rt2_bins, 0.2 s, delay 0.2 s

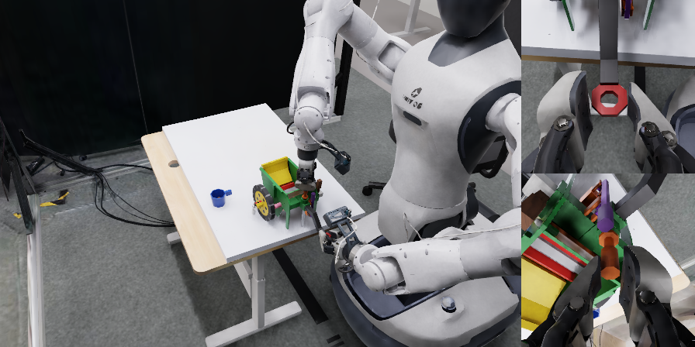R 377 -85 175, -1 6 -100, 61 79 4, 14. L 368 32 76, 8 -93 -37, -100 -8 0, 28. Camera 880 695 971, -32 -71 -63, -91 41 0

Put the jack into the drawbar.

0 128 128 127 128 131 52 255 128 128 128 128 128 128 255
